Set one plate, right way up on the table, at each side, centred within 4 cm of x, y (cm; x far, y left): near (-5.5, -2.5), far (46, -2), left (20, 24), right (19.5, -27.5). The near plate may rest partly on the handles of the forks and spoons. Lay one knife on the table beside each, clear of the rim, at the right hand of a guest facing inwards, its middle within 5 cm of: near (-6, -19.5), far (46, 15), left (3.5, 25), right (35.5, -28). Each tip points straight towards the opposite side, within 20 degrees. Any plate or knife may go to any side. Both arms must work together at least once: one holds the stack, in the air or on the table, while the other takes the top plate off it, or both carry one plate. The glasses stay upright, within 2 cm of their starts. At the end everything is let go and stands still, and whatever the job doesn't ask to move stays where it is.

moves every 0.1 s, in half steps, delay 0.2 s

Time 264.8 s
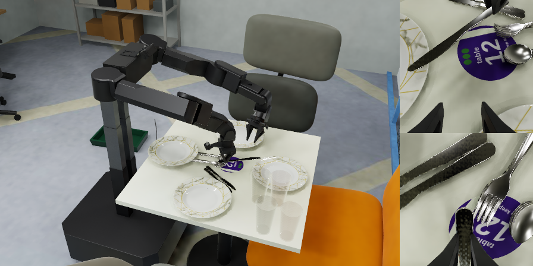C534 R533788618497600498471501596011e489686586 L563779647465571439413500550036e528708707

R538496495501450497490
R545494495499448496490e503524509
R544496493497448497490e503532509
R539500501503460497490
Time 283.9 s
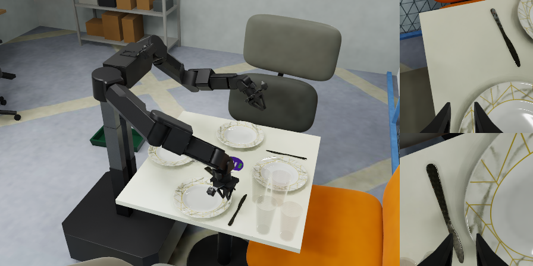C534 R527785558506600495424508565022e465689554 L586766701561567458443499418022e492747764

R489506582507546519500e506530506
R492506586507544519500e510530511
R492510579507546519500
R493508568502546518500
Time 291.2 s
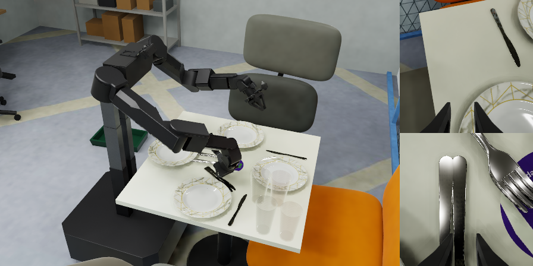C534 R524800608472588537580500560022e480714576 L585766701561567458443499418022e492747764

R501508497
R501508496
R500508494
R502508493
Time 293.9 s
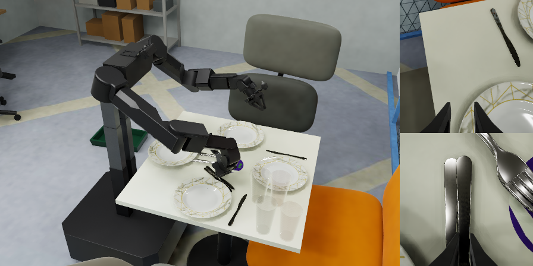C534 R521797607469588535581504559010e479713574 L585766701561567458443499418022e492747764

R458448632511472496491
R453462642512474498491
R458474657513488500491
R465478663513500500491e504578554
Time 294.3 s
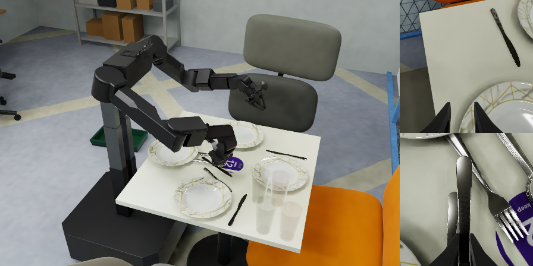C534 R516789620468590530574504567010e479713574 L585766701561567458443499418022e492747764

R483478665516520498491e502574554
R501478652511534496491
R527484630505552496491
R526494631510566503491
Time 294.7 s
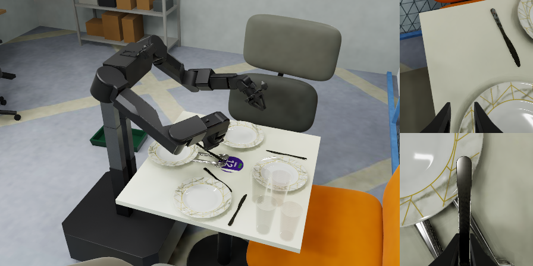C534 R509788650473590535579500561010e479724582 L585766701561567458443499418022e492747764

R516508617497560503491e513508538
R499502621501548502491e503530545
R491492635506542500491
R488482651515544499491
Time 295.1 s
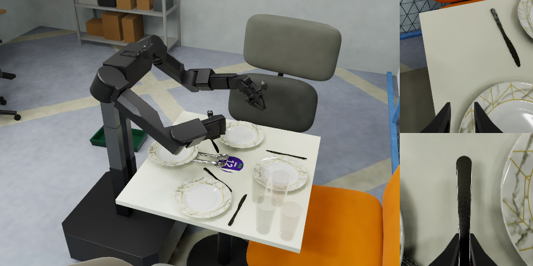C534 R517791671494590543599500514010e479732591 L585766701561567458443499418022e492747764

R496474648514546497491
R504470641511546496491
R502490614512534498491
R499512587512522498491
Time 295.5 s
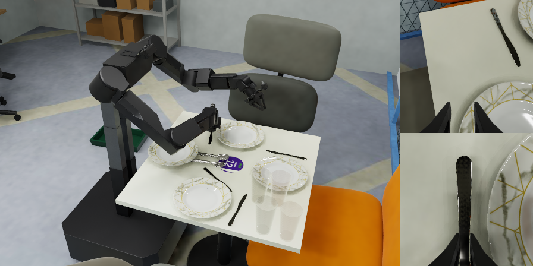C534 R518794695511589544597499476010e476743604 L585766701561567458443499418022e492747764

R507532538506514498491
R507540508
R509528495
R508512497
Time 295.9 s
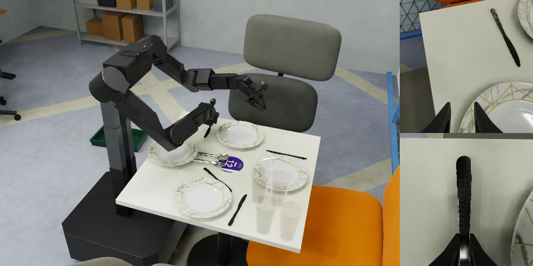C534 R517798708517586548594500467010e474749615 L585766701561567458443499418022e492747764

R506498500
R504498501
R504498501
R504498501
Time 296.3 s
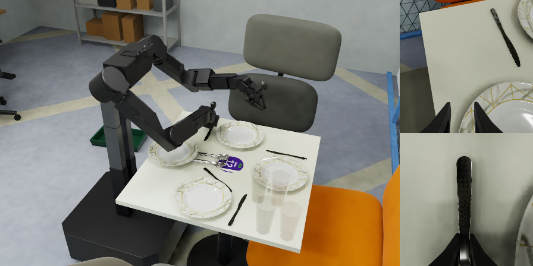C534 R517800707517586547594500467010e474750615 L585766701561567458443499418022e492747764

R504498501
R504498501
R504498501
R504498501
R504498499
R504498499
R504498499
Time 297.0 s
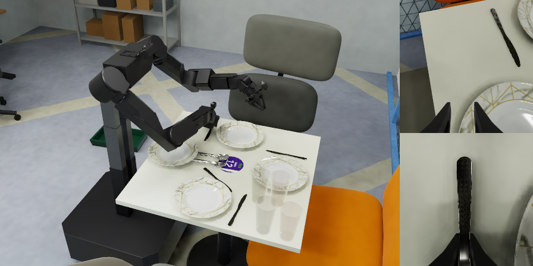C534 R517800707517586547594500467010e474750615 L585766701561567458443499418022e492747764

R502498499
hold
R503496501
hold
hold
R500500500500500500514
R500498500500500500514
R500498500500500500512
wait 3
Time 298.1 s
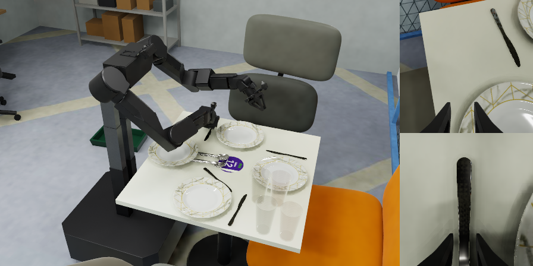C534 R517800707517586547594500467022e474750615 L585766701561567458443499418022e492747764

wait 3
R496486495
R496474489
R490442478
R491418463
R497422427496486495500
